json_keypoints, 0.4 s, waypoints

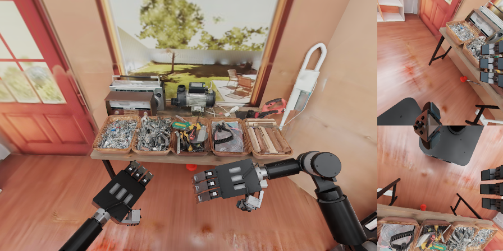R 363 -146 249, 33 -18 -93, -50 -87 -1, 114, tips -112 -40 144, -161 -173 131, -136 -195 131, -110 -215 123. L 352 203 235, 11 36 -93, 97 17 18, 114, tips -112 41 144, -160 174 130, -136 196 130, -109 215 121. Base. Head 0 41. Camera 37 0 887, 75 -1 -66, 0 -100 1
{"right": {"points": [324.2, -124.3, 360.7, 397.0, -87.7, 250.1, 330.0, -203.7, 248.7], "thumb": [-111.8, -40.1, 144.3], "index": [-160.9, -172.9, 130.9], "middle": [-135.6, -194.8, 130.9], "ring": [-109.5, -214.5, 122.8]}, "left": {"points": [338.2, 159.3, 346.1, 416.5, 213.9, 247.1, 286.6, 191.6, 222.9], "thumb": [-111.8, 41.3, 144.2], "index": [-160.3, 173.6, 130.0], "middle": [-135.5, 196.2, 129.7], "ring": [-109.1, 215.2, 121.2]}, "base": [0.0, 0.0, 0.000], "head": [0.000, 0.717]}

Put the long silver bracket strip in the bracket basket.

{"right": {"points": [324.0, -124.6, 361.1, 397.0, -87.4, 250.7, 330.2, -203.5, 248.7], "thumb": [-111.8, -40.3, 144.2], "middle": [-135.7, -195.0, 130.8], "ring": [-109.1, -214.0, 123.1]}, "left": {"points": [338.3, 159.3, 346.1, 416.7, 213.9, 247.3, 286.9, 191.8, 222.9], "thumb": [-111.5, 41.3, 144.2], "index": [-160.6, 173.9, 129.8], "middle": [-135.3, 195.9, 129.8], "ring": [-108.6, 214.5, 121.5]}, "base": [19.6, -0.3, -0.001]}
